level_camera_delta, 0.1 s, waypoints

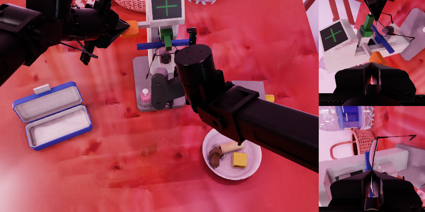R 52 536 432, -17 42 89, 0 91 -42, 2. L -70 471 452, 62 57 54, -42 82 -38, 0. Camera 711, 0 88 48, 100 0 0

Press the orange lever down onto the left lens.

R499495502502502501498 L499496501502499500500
